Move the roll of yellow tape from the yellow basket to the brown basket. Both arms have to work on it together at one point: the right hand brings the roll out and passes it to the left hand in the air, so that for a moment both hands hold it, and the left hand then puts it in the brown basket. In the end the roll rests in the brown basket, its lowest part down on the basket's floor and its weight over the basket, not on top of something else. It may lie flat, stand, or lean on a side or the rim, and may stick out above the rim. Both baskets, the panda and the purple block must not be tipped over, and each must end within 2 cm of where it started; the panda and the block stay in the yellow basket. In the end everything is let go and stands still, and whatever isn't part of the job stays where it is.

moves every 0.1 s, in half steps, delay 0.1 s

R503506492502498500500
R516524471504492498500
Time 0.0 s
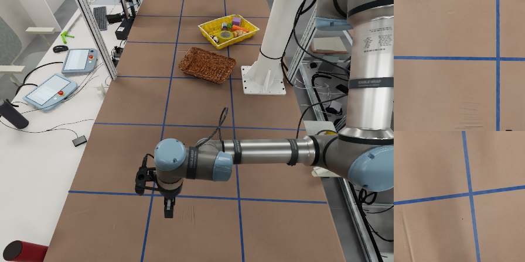C555 R484696724505600496515503599088 L479692307491599493501507600088

R535550437510480495500
R559578396514468495500
R588600358518456494500
R617612323520446494500
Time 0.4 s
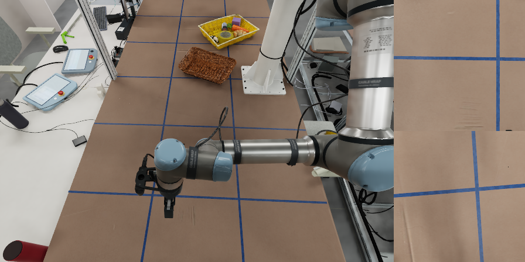C555 R488701717507600499509500600088 L479692307491599493501507600088

R645612295520438496500
R620584335514450499500
R639570321510446501500
R656552308504442504500
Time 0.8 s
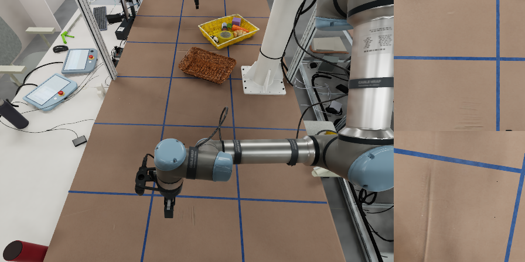C555 R502714696508599509486492599088 L479692307491599493501507600088

R627536346502454502500
R646522329496450504500
R659504320492450505500
R674486306486448505500
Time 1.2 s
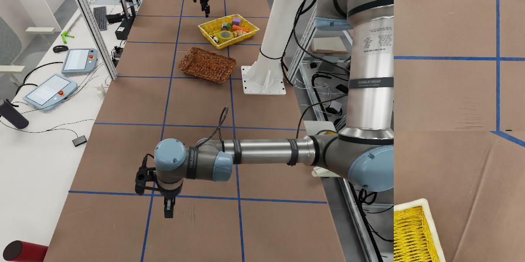C555 R519719675504599512465490593088 L479692307491599493501507600088

R639482347488460503500
R638468354484462503500
R627460368482468502500
R616458380482472502500
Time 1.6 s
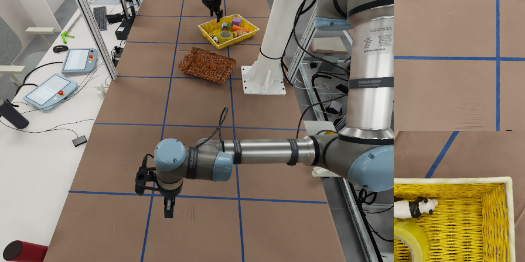C555 R537718655501600507448494585088 L479692307491599493501507600088

R592462404484478501500
R563472434490486501500
R537482463494492501500
R520490480
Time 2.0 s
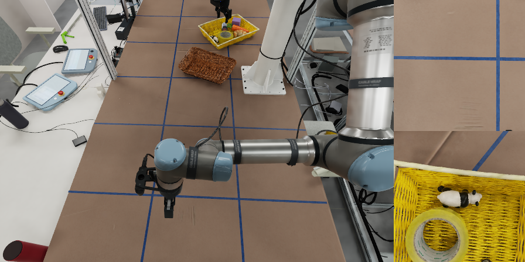C555 R549714643500600501440499580088 L479692307491599493501507600088

R509494491
R506496495
R502498498
hold
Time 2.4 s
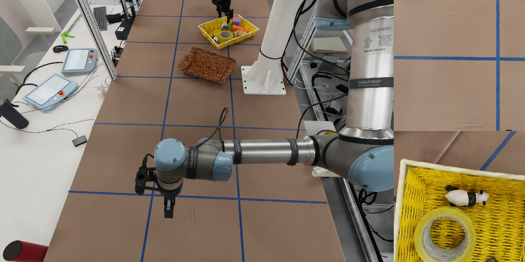C555 R551713641500600500439500579088 L479692307491599493501507600088

hold
hold
R498512500500500500480
R496524500500500500480
R496536500500500498480
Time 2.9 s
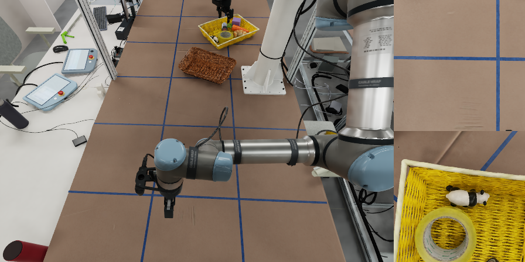C555 R551713641500600500439500579088 L479692307491599493501507600088

R494544501
R494548501500500498489
R496546500
R496546500500500500481
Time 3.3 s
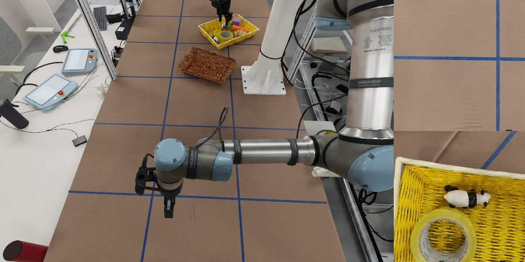C555 R550717641500600500439500579068 L479692307491599493501507600088

R496546500500500500481
R494548501500500500481
R494550501
R492550501498500500490
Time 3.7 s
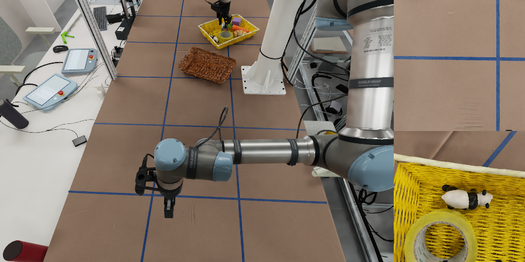C555 R550723641500600500439500579054 L479692307491599493501507600088

R494546501
R494546501
R496546500
R498548500
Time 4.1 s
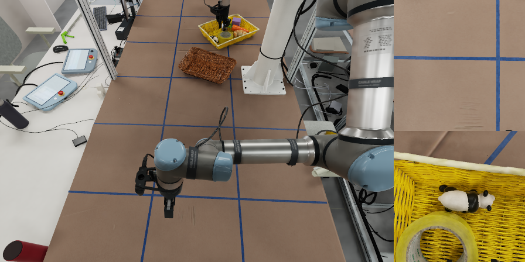C555 R549728642500600499439501579049 L479692307491599493501507600088

R498550500
R500552498
R500552498
R500550498
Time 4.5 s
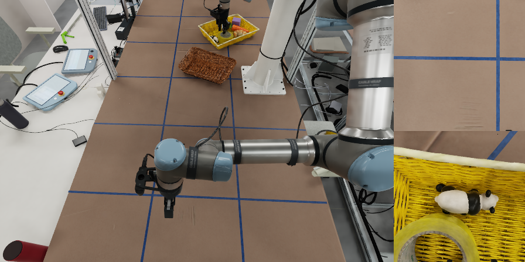C555 R549734642500600499439501579049 L479692307491599493501507600088

R498538500500500500460
R498526500500500500460
R498516500500500500460
R500510500
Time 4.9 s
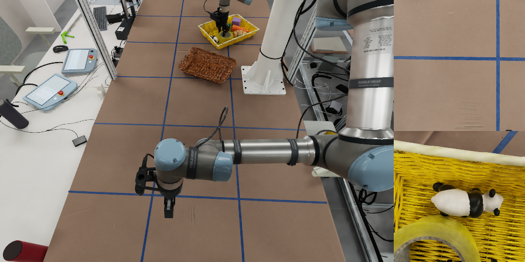C555 R549739642500600499439501579044 L479692307491599493501507600088

R500506498500500500461
R500504498500500500475
R500502500502500500477
R500500500500500500477
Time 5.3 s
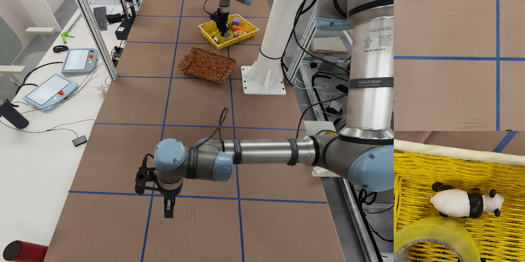C555 R549740641500600499439501579023 L479692307491599493501507600088

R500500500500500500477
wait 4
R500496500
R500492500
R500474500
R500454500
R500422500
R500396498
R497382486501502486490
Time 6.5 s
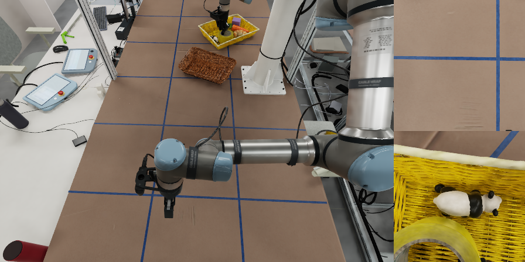C555 R549735641500600499439501579023 L479692307491599493501507600088

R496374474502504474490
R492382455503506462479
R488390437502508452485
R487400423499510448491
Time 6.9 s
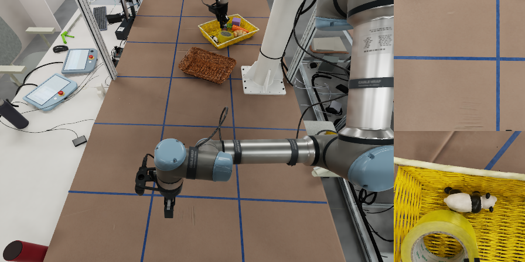C555 R548721639509600500440505580005 L479692307491599493501507600088

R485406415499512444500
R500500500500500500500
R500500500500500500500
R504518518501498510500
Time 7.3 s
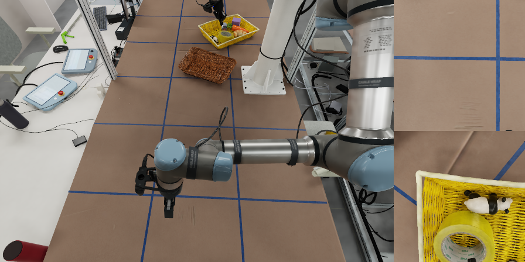C555 R547713631527596500445516582000 L479692307491599493501507600088

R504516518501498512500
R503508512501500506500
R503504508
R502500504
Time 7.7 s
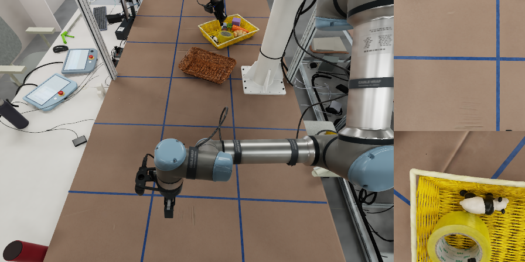C555 R547715633523597501444513582000 L479692307491599493501507600088

hold
hold
hold
hold
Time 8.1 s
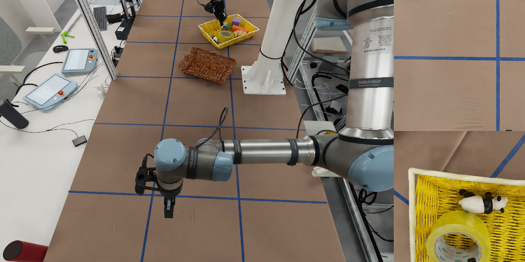C555 R548715633523597501444513582000 L479692307491599493501507600088

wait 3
R503508508497498506526
R505516516495498512526
R508524523494498521526
R511530529492498523526
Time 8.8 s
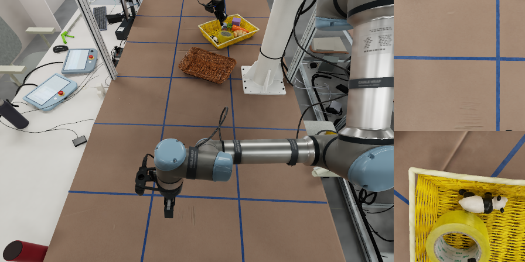C555 R548715634521598500443512581005 L479692307491599493501507600088

R511528529494498523516
R511530529492498523525
R511532529492498523522
R513534529492498525522
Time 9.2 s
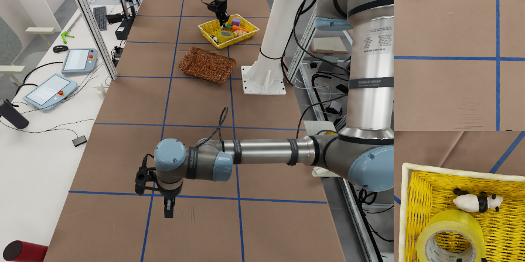C555 R549719637512599497441509580026 L479692307491599493501507600088

R513534531492500525522
R510530527494500523514
R508534521492500523500
R503538516492500523500
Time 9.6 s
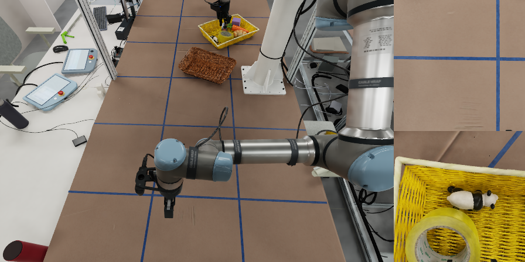C555 R551722640502600494440506580048 L479692307491599493501507600088

R501542512492498525500
R501544510492498525500
R499542508494498523500
R499540506495500516500
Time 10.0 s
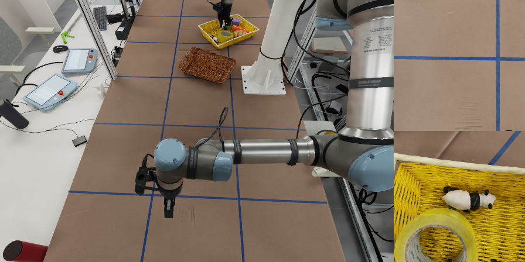C555 R551727642492599491439503579048 L479692307491599493501507600088

R498536502497500510500
R498534500499500506500
R498530500
R498528496
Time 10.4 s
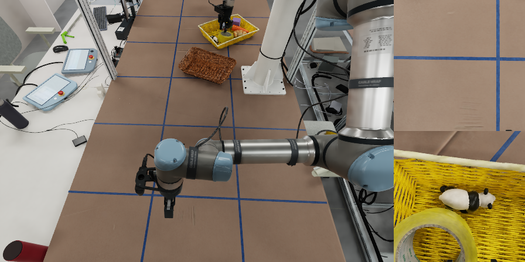C555 R551732642487599489439500579048 L479692307491599493501507600088

R498526496
R496524496
R496522496
R498520496
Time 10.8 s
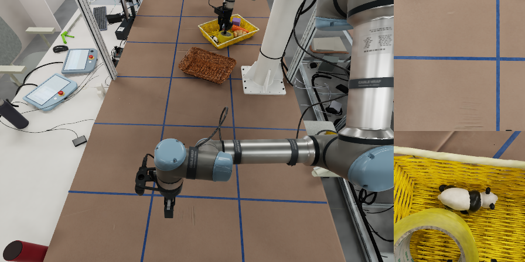C555 R550735642486598489439500579048 L479692307491599493501507600088

R498518496
R498516498
R498514498
R498512498
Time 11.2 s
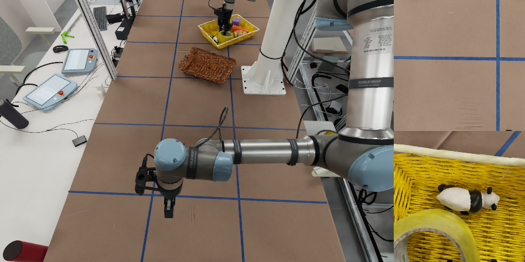C555 R550737642486598489439500579048 L479692307491599493501507600088

R498512498
R498512498
R498510498
R498510498
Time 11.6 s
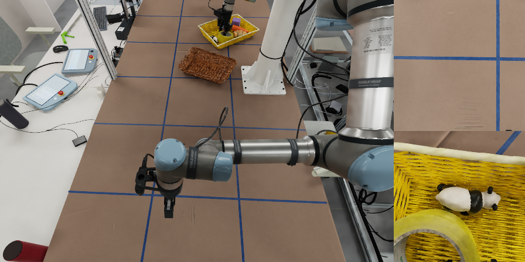C555 R550738642486598489439500579048 L479692307491599493501507600088

R500510498
R500510498
R500510498
R498510498
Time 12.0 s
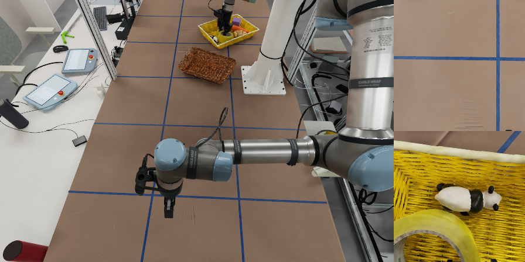C555 R550739642486598489439500579048 L479692307491599493501507600088

R498510498
R498510496
R498508498
R498506498498500500460
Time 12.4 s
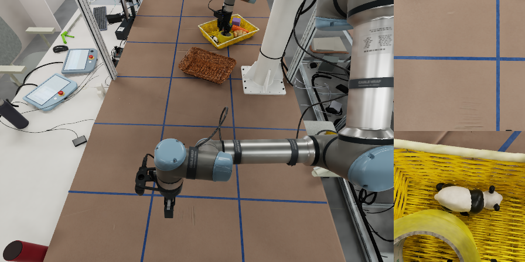C555 R550740642486598489439500579048 L479692307491599493501507600088

R500504498498500500460
R500504498498500500460
hold
R500502498500500500461
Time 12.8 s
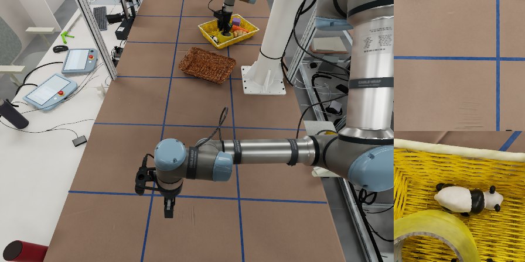C555 R550740641486598489439500579032 L479692307491599493501507600088

R500500500500500500475
R500500498500500500478
R500500500500500500478
R500500500500500500478
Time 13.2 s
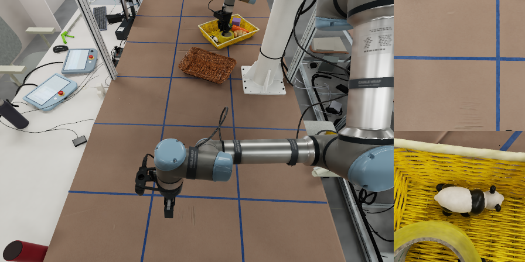C555 R550741641486598488439501579022 L479692307491599493501507600088

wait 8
R500496500
R500492500
R500470500
R500450500
R500418502501500494490
R500392500503502488490
R499382490506504471490
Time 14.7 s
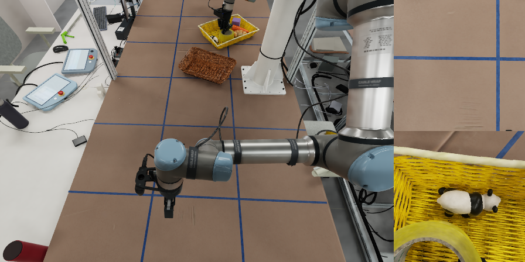C555 R550735641487598488439501579022 L479692307491599493501507600088

R498378478508504457490
R495386460511506447490
R491392441511506441490
R487400425511506437490
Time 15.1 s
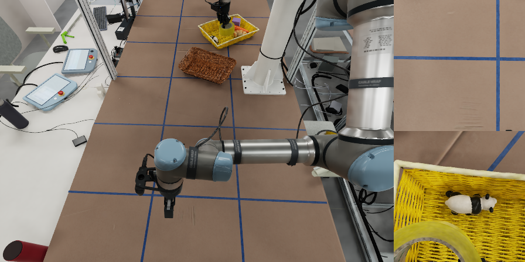C555 R549722639502600493440507580022 L479692307491599493501507600088

R485406415510508435490
R482410407510508435490
R482412403510508435490
R479412399510508435490
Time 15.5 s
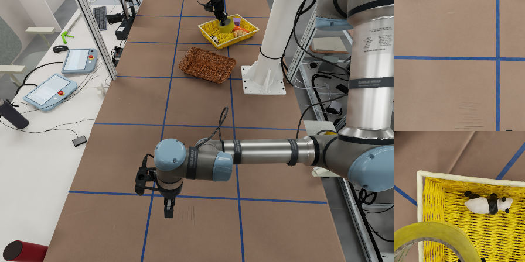C555 R548712630528596498446518582022 L479692307491599493501507600088

R479414399510508435490
R483432421508506449490
R489450445505506465490
R493468466502504480490
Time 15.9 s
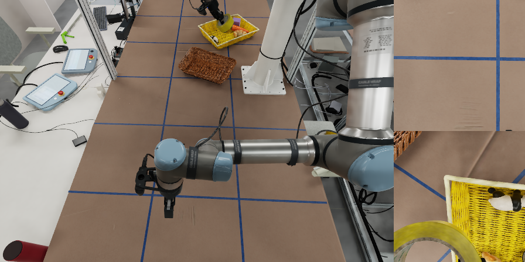C555 R545703619552586501454527584023 L479692307491599493501507600088

R496484482501502490490
R497492492
R500496496
hold
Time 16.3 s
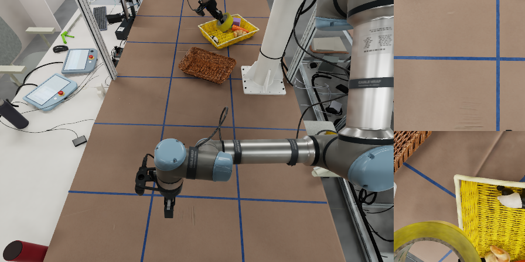C555 R545700616557582501456529585023 L479692307491599493501507600088

hold
hold
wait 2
R502500500500502500490
R511498491498504496490
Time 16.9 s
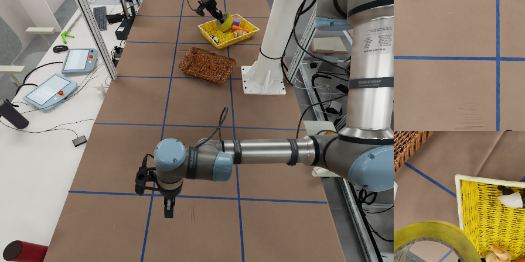C555 R545699615558582501457529585023 L479692307491599493501507600088

R526494480495510490490
R545490462494516482490
R561484444492522473490
R576476427491530465490
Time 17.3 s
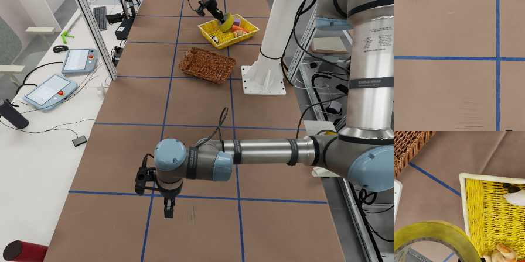C555 R547699613560580498461532586023 L479692307491599493501507600088

R587468410488538457490
R591458394488544451490
R590450380487552447490
R583442366487558443490
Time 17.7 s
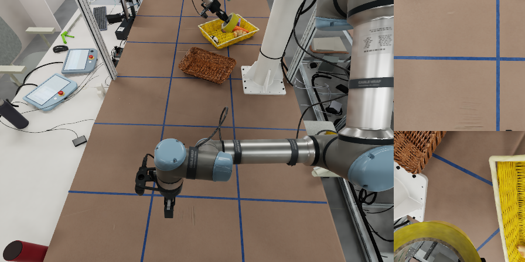C555 R557695603571568485480541589022 L479692307491599493501507600088

R572438355489564439490
R555434347488570437490
R534434342490576437490
R510436339492580436490
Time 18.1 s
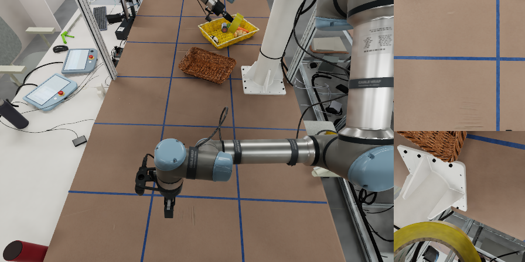C555 R567688586579548462514547587022 L479692307491599493501507600088

R486442341494584436490
R460452345497586440490
R439464355499588442490
R418478367501588446490
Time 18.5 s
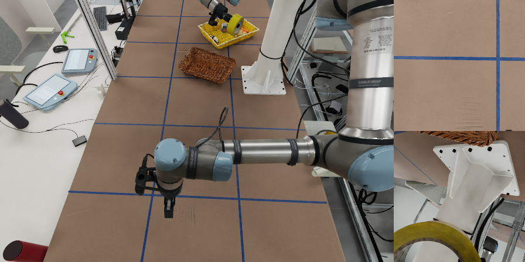C555 R567680567571526434554540574022 L479692307491599493501507600088

R401494382503588448490
R389508399506588453490
R380522418508586457490
R378532436509584463490
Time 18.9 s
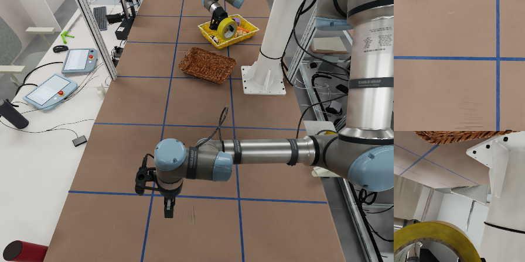C555 R556678552546513412584524548022 L479692307491599493501507600088

R378542454509580467490
R381548472510574471490
R389550488510568477490
R400550499510562481490
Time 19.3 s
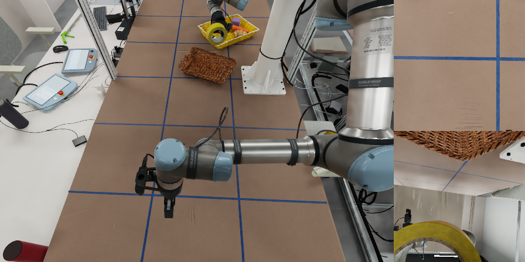C555 R541682545517512402598509518023 L479692307491599493501507600088

R412548506511554485490
R427542510509546487490
R443536511509536491490
R459526510507526493490
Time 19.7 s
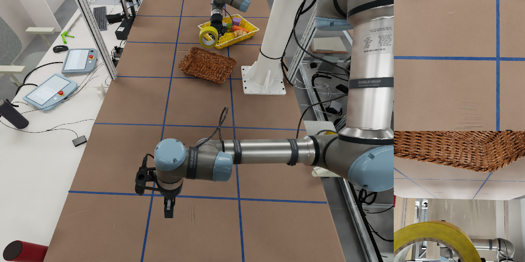C555 R530687546494515401600502494023 L479692307491599493501507600088

R474518506506516495490
R486512503502510498490
R494506501
R498504500
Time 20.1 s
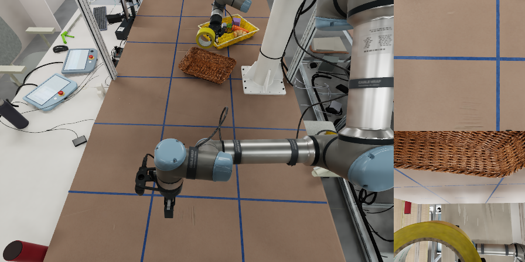C555 R526689547486518403599500486023 L479692307491599493501507600088

hold
L501502506502502498500
L498508526506504495500
L499518558511510491500
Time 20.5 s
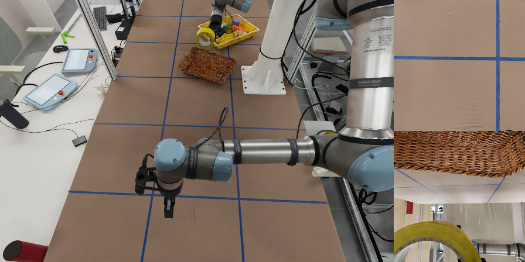C555 R526690547485517403599500485023 L479692307491599493501507600088

L497528601521518484500
L499538645528524477500
L502546689538532471500
L508550730547536466500
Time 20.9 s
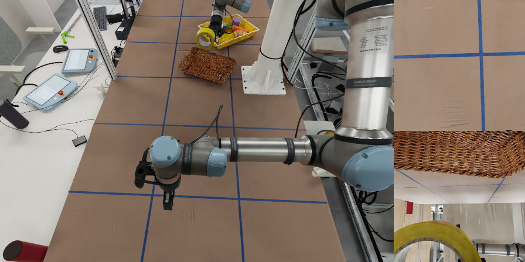C555 R526690547485517403599500485023 L479695317497600501508499600088

L517550770557540461500
L515538718545530468500
L523532743551532467500
L532526770557532465500
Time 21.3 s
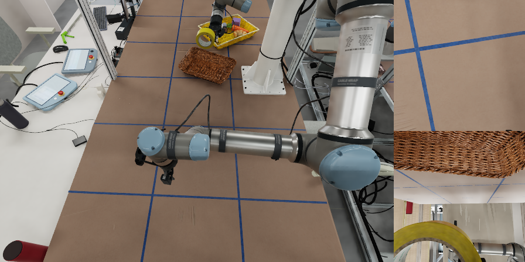C555 R526690547485518403599500485023 L480701346513597521521477595088

L527518720548524472500
L534514758556524469500
L543506791563524466500
L535504738552518473500
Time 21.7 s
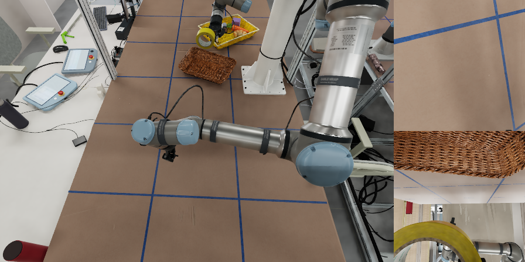C555 R526690547485518403599500485023 L484704375529588539527454585088

L542496775560516473500
L532494704544510480500
L540488748554510477500
L547480787562506475500
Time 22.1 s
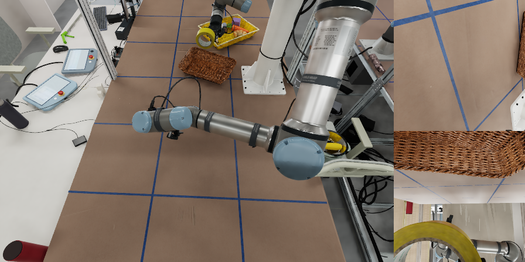C555 R526690547485518403599500485023 L489704406541573555526433569088

L539484738552504479500
L544478771558500477500
L531482700543498484500
L537478738549492482500
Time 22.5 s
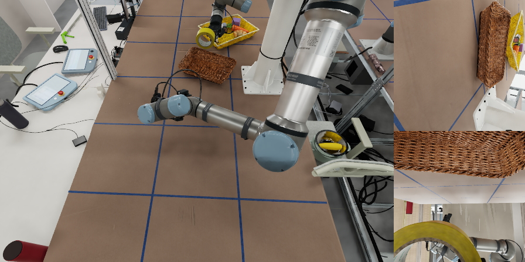C555 R526690547485518403599500485023 L494702436549554569520416551088

L541476767553486481500
L533482720543488484500
L537480744545482486500
L538484756545478486500
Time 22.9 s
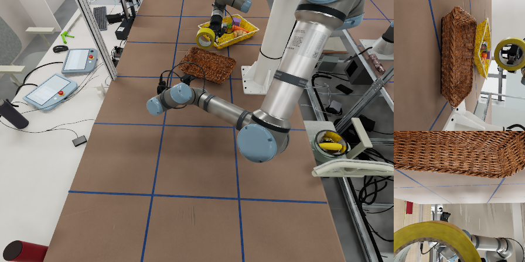C555 R526690547485517403599500485023 L498699465549535580512407534088

L530488704535480489500
L533490718535476491500
L537494720533470491500
L542498729534466493500
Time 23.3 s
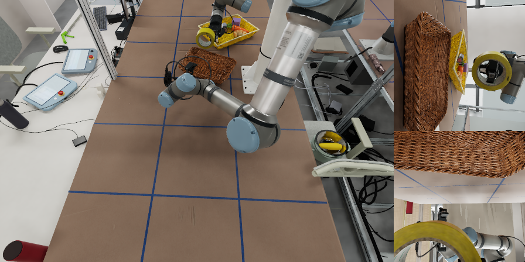C555 R526690547485517403599500485023 L502698492543518588505402518088

L544504729530462495500
L545508715526462496500
L545512693520464498500
L543514667514468499500
